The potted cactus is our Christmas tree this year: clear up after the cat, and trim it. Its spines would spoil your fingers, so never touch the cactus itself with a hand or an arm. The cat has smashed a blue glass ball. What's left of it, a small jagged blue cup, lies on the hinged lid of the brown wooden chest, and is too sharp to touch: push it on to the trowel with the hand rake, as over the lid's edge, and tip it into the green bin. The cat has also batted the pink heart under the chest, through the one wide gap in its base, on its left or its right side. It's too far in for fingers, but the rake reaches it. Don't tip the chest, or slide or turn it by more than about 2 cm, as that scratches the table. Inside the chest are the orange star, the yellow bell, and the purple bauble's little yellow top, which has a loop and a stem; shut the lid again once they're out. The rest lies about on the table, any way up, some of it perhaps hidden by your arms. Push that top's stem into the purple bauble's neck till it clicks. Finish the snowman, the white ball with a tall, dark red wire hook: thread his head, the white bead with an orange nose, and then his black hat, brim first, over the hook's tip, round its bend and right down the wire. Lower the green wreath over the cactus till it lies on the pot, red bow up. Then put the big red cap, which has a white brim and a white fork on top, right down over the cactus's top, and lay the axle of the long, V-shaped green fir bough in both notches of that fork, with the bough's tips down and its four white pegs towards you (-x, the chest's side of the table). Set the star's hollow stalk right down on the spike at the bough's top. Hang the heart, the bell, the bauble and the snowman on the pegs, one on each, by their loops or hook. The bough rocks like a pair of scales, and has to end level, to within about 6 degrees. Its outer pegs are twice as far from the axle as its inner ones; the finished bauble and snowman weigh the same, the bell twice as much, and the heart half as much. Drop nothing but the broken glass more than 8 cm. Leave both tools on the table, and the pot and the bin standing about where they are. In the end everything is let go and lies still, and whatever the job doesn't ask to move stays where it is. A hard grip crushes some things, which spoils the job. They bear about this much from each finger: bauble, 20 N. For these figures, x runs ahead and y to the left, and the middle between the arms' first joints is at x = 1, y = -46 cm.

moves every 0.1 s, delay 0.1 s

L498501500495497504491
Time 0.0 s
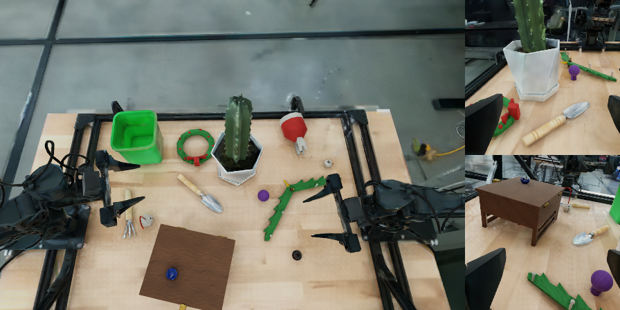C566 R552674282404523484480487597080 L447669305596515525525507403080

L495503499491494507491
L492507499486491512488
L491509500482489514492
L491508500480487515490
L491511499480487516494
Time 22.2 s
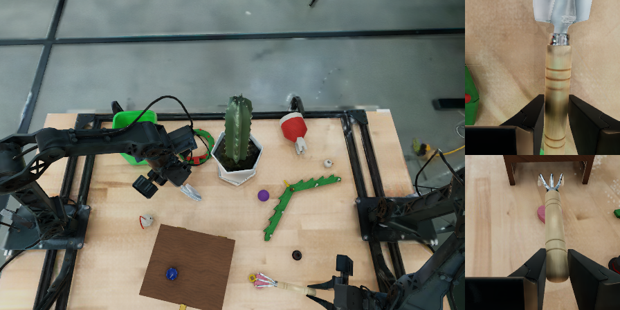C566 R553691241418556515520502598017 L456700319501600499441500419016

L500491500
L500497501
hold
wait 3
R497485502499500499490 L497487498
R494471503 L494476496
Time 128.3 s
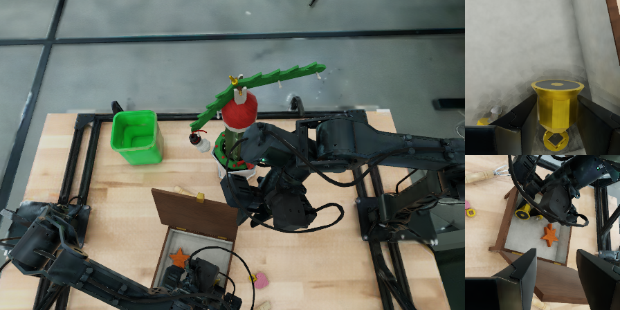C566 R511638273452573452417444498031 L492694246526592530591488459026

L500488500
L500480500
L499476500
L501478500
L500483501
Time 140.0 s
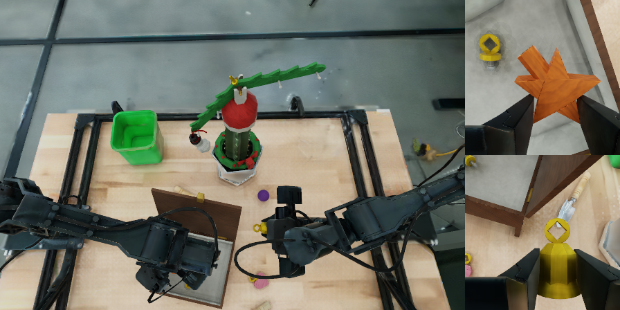C566 R524665277434572519500474597026 L472684262500600498421501561031

R502454531516509525490
R503455532516512524490
R504456532516513522490
R505457533515516521490
R506456534514518521490
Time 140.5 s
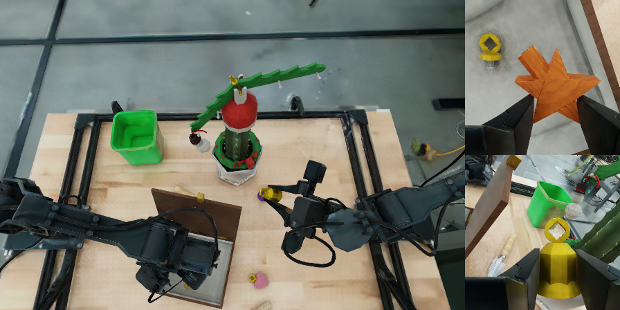C566 R524643293417531547531456584026 L472684262500600498421501561031

R506456535512520520490
R506456536510521520490
R507458537508523518490
R508460537506524518490
R510464539502524516490
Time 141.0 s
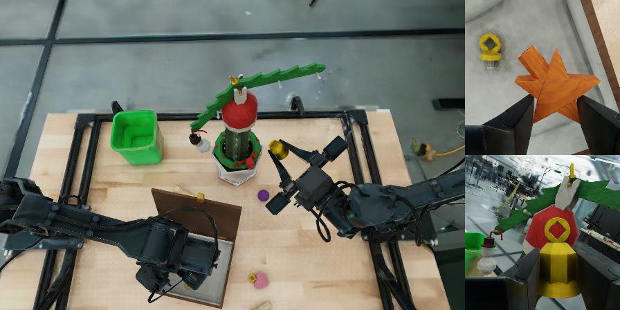C566 R525621311436493576573462557026 L472684262500600498421501561031

R511468540500523515490
R508479533499517510490
R506490527499511507490
R503497514499505503490
R500500505
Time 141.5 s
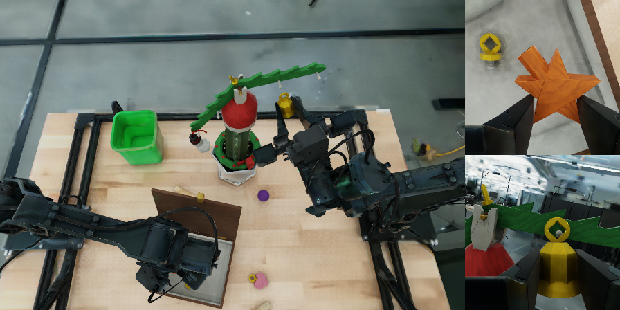C566 R529610327464484592592477532026 L472684262500600498421501561031

R499499499
hold
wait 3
R500501504
R499502507499500501490
R498504508498501500490
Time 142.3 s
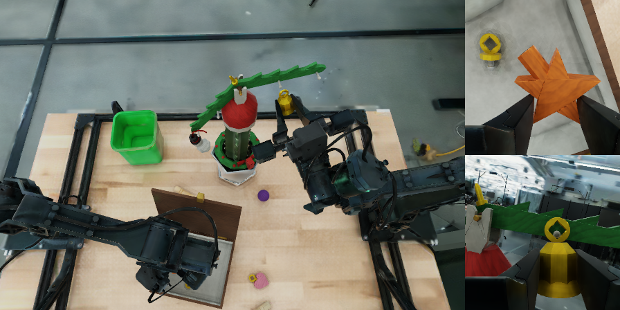C566 R528610329465484592592478531026 L472684262500600498421501561031

R499503508
R499501505
R499501502
hold
hold
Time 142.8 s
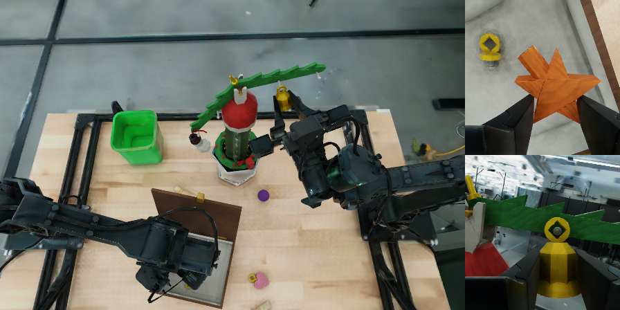C566 R528611331466485593593478531026 L472684262500600498421501561031

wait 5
R500501503499500500490
R499502506
R499501506
R500500505
R500500506
R499502507
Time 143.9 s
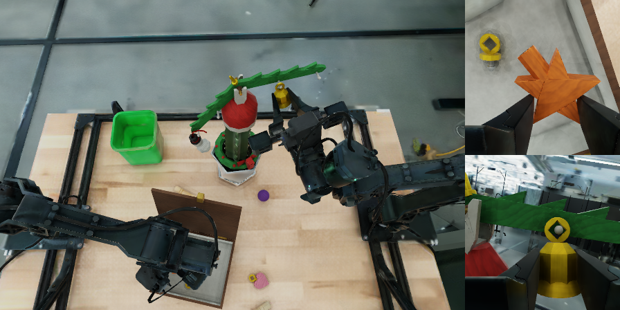C566 R527612334465486593593478531026 L472684262500600498421501561031

R499504505
R500506503
R498514501
R497521500
R495523499
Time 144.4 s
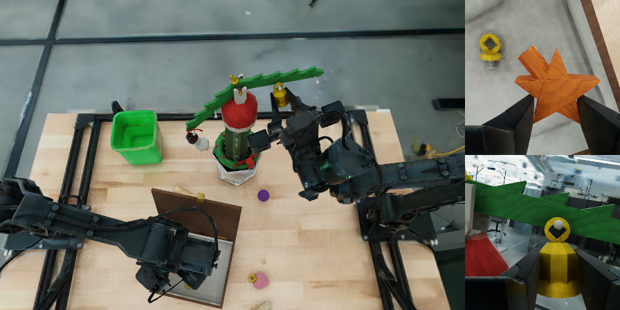C566 R527615335466486593593479531026 L472684262500600498421501561031

R494520499
R496512499
R499505499
hold
hold
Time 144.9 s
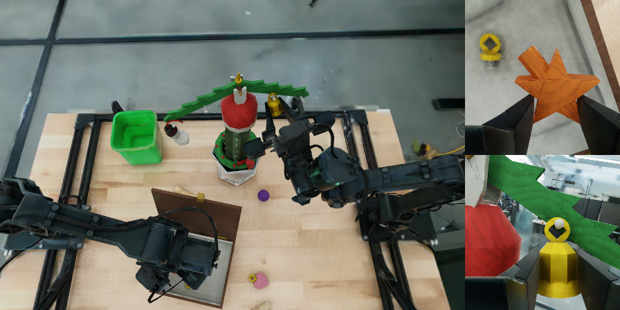C566 R525622335465486593593479531026 L472684262500600498421501561031

hold
hold
hold
hold
hold
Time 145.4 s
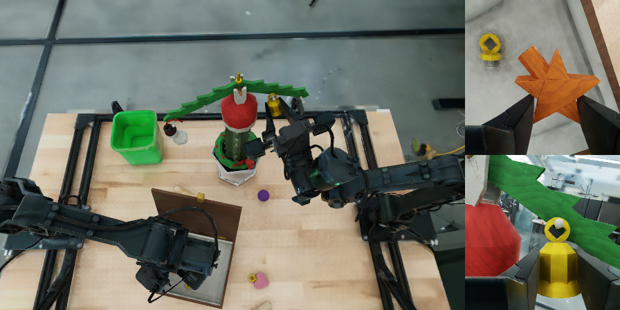C566 R525622335465486593593479531026 L472684262500600498421501561031

hold
hold
hold
hold
hold
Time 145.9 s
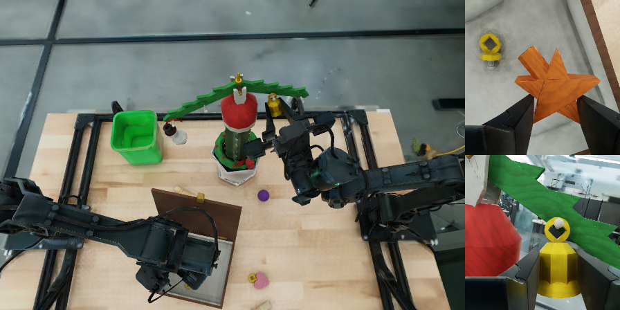C566 R525622335465486593593479531026 L472684262500600498421501561031

hold
hold
hold
hold
hold
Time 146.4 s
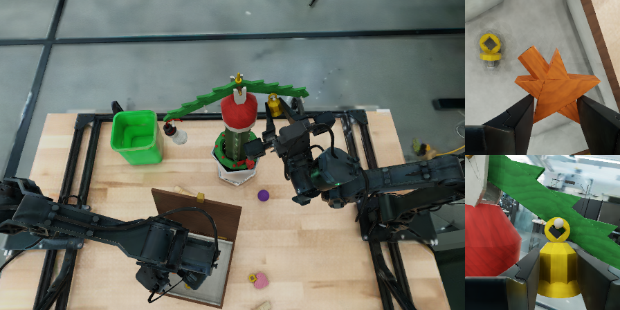C566 R525622335465486593593479531026 L472684262500600498421501561031

hold
hold
hold
hold
hold
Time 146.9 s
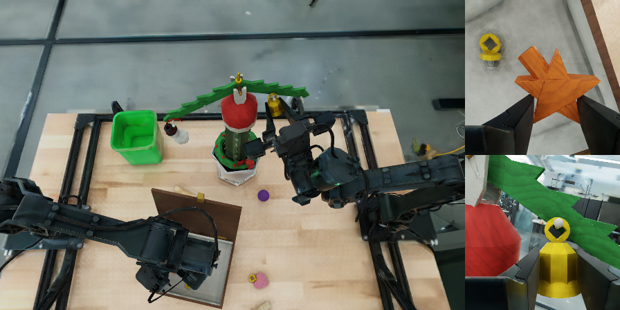C566 R525622335465486593593479531026 L472684262500600498421501561031

R499500500500499500514 L500488501497496498490
R500500500500499501505 L501476501494492494490
R500500497500500500513 L504468503488485491490
R501500495500500500507 L506468505485480491490
R503502488500500500506 L509468506483477491490
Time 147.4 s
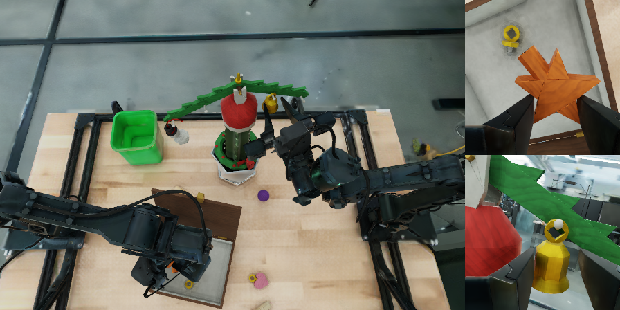C566 R525622334465486593593479532037 L473675263510599488414514548031

R505503483 L508470506482477492490
R507502472 L509471507482478493490
R509501466 L509471508482477494490
R505502468501497498500 L509470510482477494490
R501505473502495495500 L508471510481477494490
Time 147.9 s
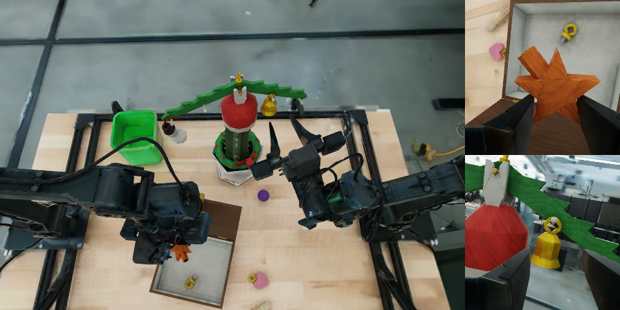C566 R529622322464486592592479532040 L478660267532590469406535503031

R495512471505488489507 L507470511481477494490
R492518465507482485507 L506469512481477495490
R491524464507479482506 L505467514481478495490
R491525464505478481500 L505465515481479494490
R493527466502478480500 L503466516479480494490
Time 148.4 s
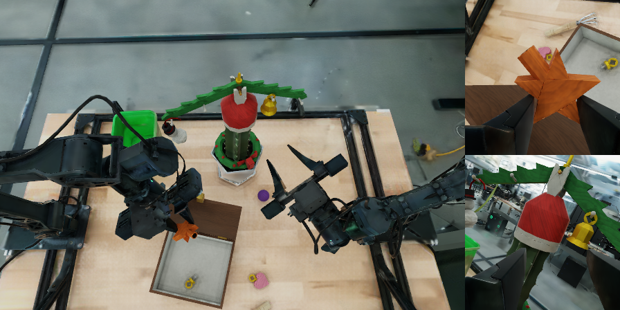C566 R527630306439488578574456551048 L481644274556573461419538455031

R493528467500478480500 L503466517478480495490
R494528467498478479500 L502467516477481496490
R494528468497480479500 L503467516476483496490
R495529468495481478506 L502469516475485498490
R495530467494482477506 L503470517474485499490
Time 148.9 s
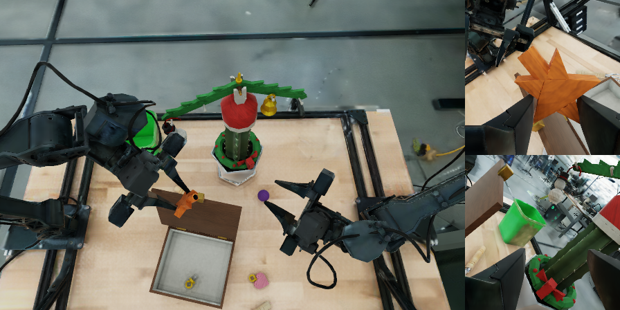C566 R525644289415516551531437571050 L483628282575552459444519420031

R496529468492484476506 L503472517474485500490
R496530469491485476500 L503474517474486501490
R497531470490487475500 L503477516474486502490
R498532470490489474500 L504477515473486502490
R499533470490491473500 L504479516474486503490
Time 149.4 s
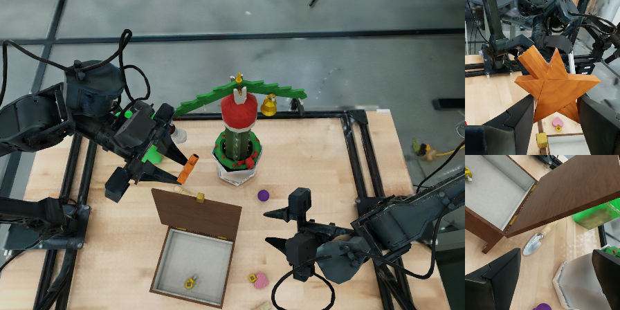C566 R524658273421557524484444581056 L484615291586533462467480408031

R499532470490493472500 L505482516474486504490
R500533471490495471500 L505482515474485503490
R500533472490497472500 L506483516474484503490
R501535472491499472500 L505484517475483502490
R502537471491501471500 L505485517475483502490
